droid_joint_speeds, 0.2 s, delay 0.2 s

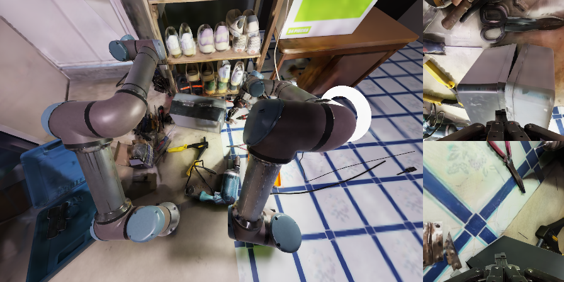R joints 84 -55 80 -91 -66 -62, 611 -77 103, -33 45 -83, -69 49 54, 0. L joints 93 -45 43 -65 -119 118, 691 308 242, -31 -52 -80, 93 -33 -15, 0. Camera 77 -3 770, 47 5 -88, 5 -100 -3

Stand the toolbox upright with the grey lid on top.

[0.00, 0.00, 0.00, 0.00, 0.00, 0.00, 1.00, 0.08, 0.08, -0.11, 0.12, -0.05, 0.23, 1.00]
